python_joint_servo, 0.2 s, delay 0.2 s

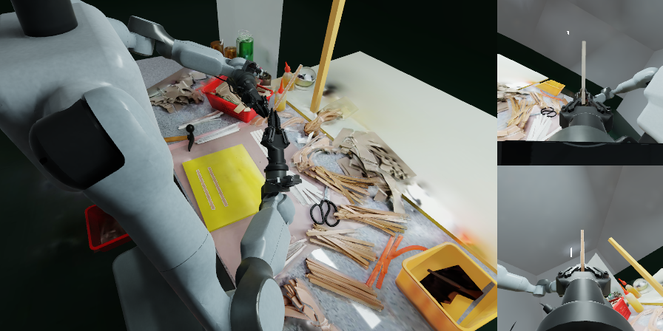R joints -48 49 -24 85 90 30 -57, 445 -2 319, 40 74 54, 87 -14 -46, 11. L joints 5 -43 49 -76 -75 7 70, 429 14 295, -18 -98 -3, -87 14 47, 20. Camera 36 -522 791, 35 57 -74, 85 -52 0
right.servo_j([-0.838, 0.859, -0.413, 1.487, 1.570, 0.519, -0.999])
right.gripper.move(0.011)
left.servo_j([0.084, -0.752, 0.859, -1.319, -1.313, 0.115, 1.214])
left.gripper.move(0.020)

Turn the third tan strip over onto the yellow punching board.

right.servo_j([-0.833, 0.785, -0.419, 1.525, 1.528, 0.491, -0.969])
right.gripper.move(0.000)
left.servo_j([0.078, -0.732, 0.857, -1.305, -1.311, 0.114, 1.240])
